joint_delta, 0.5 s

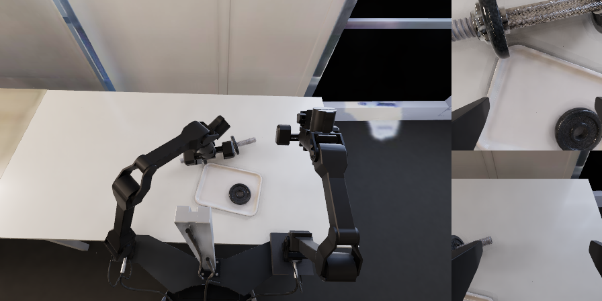R joints 1 69 73 -44 0 0, 348 -303 322, 77 0 -64, 0 -100 0, 86. L joints -43 118 106 -66 0 -52, 323 -3 138, 15 -14 -98, 15 -98 16, 86. Camera -125 -49 985, 50 -1 -86, 2 -100 2

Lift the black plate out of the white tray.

L343671614426504314500
